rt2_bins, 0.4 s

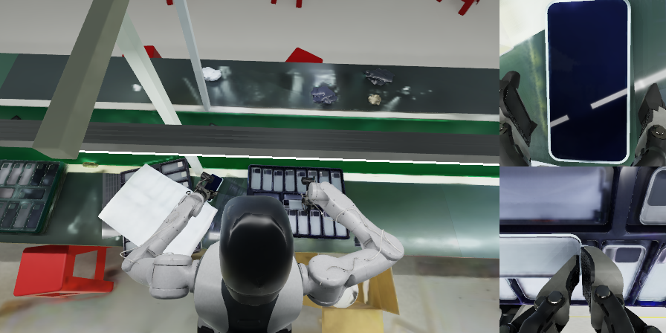R 338 -308 88, 0 2 -100, -1 -100 -2, 1. L 433 234 23, 61 -20 -76, -41 -91 -9, 100. Camera 54 9 1323, 37 0 -93, 3 -100 1

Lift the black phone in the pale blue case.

0 116 84 128 128 128 128 255 128 128 123 128 128 128 44
